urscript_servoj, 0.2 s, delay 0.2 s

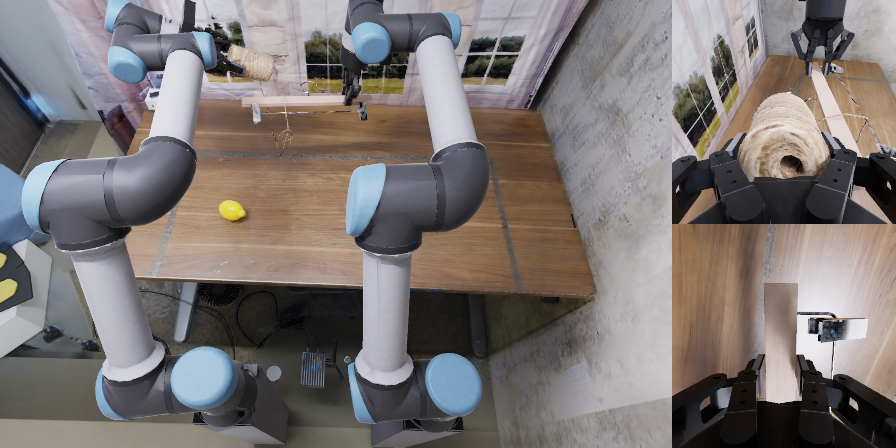R joints -175 -55 49 -84 -83 85, 717 -26 317, -2 12 -99, -98 -18 0, 27. L joints -173 -55 58 -99 -150 83, 751 257 393, 15 -86 -49, -98 -18 1, 64. Camera -152 -6 1080, 52 0 -86, 2 -100 1
servoj([-3.0619, -0.9515, 0.8531, -1.4592, -1.4487, 1.4767]) # right
rq_move(173) # right
servoj([-3.0277, -0.9662, 1.0179, -1.7262, -2.6239, 1.4467]) # left
rq_move(63) # left

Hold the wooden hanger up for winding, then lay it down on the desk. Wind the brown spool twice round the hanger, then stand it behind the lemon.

rq_move(254) # right
servoj([-3.0415, -1.2198, 1.2419, -1.7232, -2.6208, 1.4231]) # left
rq_move(182) # left
